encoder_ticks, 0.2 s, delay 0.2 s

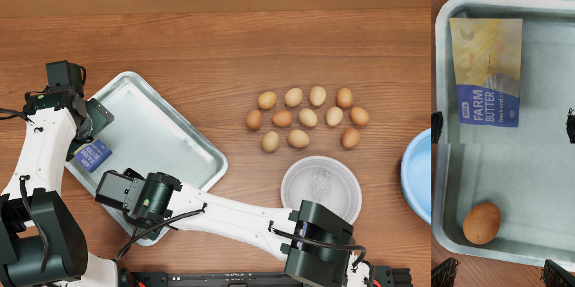R joints 71 119 100 -60 4 15, 162 165 106, 13 16 -98, 81 -58 1, 60. L joints 9 97 71 -51 -11 -36, 341 338 105, 18 21 -96, 73 -69 -1, 92. Camera 27 33 898, 34 0 -94, -3 -100 -1
2851,3401,3185,1365,2090,2221,60,2153,3156,2850,1470,1928,1639,92

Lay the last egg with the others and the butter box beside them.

2866,3454,3226,1360,2082,2220,61,2185,3142,2838,1488,1931,1671,93
